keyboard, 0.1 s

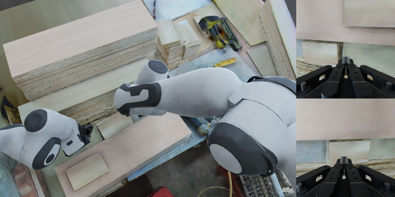R -83 955 438, -35 93 -8, -77 -34 -54, 1. L -251 957 332, 20 96 19, -81 27 -51, 1. Camera 1097, 0 88 47, 100 0 0

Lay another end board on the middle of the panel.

R> d4 f3 w14 q1 x1 L> d6 f3 w15 i1 l1 x1
